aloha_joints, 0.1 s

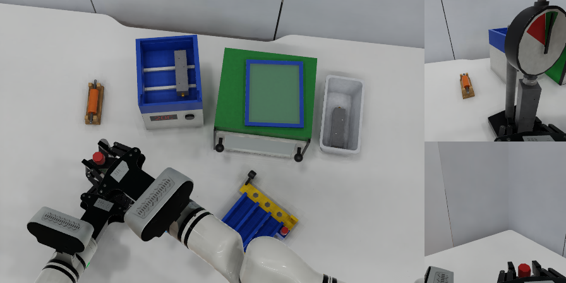R joints 37 122 -145 -86 -20 22 54, 332 209 221, 49 82 -29, 86 -51 0, 30. L joints 3 -95 159 80 84 -40 231, 326 211 43, 84 -20 -50, -23 -97 0, 33. Camera 115 3 1025, 31 4 -95, 12 -99 0
[0.047, -1.651, 2.783, 1.393, 1.463, -0.704, 4.026, 0.56, 0.654, 2.122, -2.538, -1.500, -0.351, 0.393, 0.951, 0.51]

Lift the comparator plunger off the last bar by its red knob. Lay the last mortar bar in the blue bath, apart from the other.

[0.061, -1.632, 2.780, 1.434, 1.462, -0.707, 4.040, 0.58, 0.654, 2.122, -2.538, -1.500, -0.353, 0.392, 0.951, 0.51]
